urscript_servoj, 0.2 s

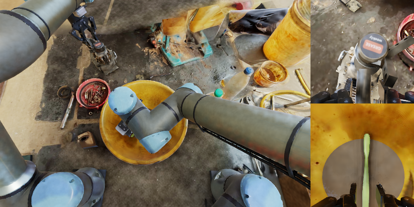R joints 131 -81 126 -136 -99 81, 273 68 65, 12 -10 -99, 63 77 0, 32. L joints 89 -54 70 -94 -107 -54, 669 339 142, -21 -29 -93, -82 57 1, 43. Camera 68 14 747, 39 0 -92, 1 -100 0
servoj([2.2906, -1.4192, 2.1982, -2.3712, -1.7326, 1.4198]) # right
rq_move(162) # right
servoj([1.5523, -0.9405, 1.2254, -1.6472, -1.8704, -0.9409]) # left
rq_move(131) # left

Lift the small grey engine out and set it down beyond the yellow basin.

servoj([2.2908, -1.5293, 2.1213, -2.1886, -1.7325, 1.4203]) # right
servoj([1.5738, -0.9370, 1.0787, -1.5023, -1.8658, -0.9185]) # left
rq_move(133) # left
